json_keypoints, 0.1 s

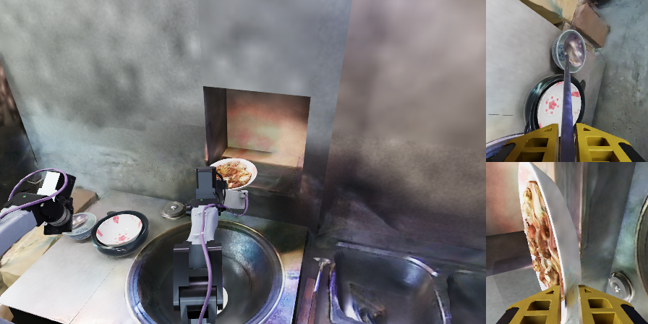R 544 -98 291, 92 3 -39, -39 -2 -92, 8. L 310 325 270, 54 48 -69, 69 23 69, 8. Camera -302 -391 943, 83 22 -52, 26 -97 0
{"right": {"points": [434.1, -102.0, 338.8, 549.9, -97.6, 304.5, 538.8, -98.1, 278.4]}, "left": {"points": [245.6, 267.7, 353.3, 319.6, 328.6, 279.7, 300.3, 322.0, 260.3]}}

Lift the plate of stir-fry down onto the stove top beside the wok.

{"right": {"points": [401.4, -90.3, 309.2, 513.8, -78.7, 267.8, 505.4, -79.4, 249.6]}, "left": {"points": [243.9, 267.6, 340.0, 317.9, 328.3, 266.9, 304.9, 323.5, 252.5]}}
